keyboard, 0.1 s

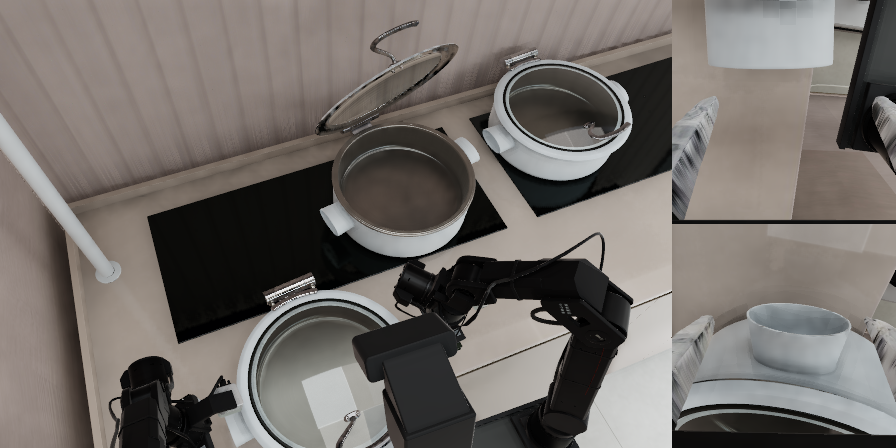R 181 1009 406, -7 98 16, 43 17 -89, 101. L -211 1017 205, 33 94 8, 44 -8 -89, 97. Camera 1120, 0 84 54, 100 0 0

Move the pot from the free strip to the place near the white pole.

L> d1 f1 s1
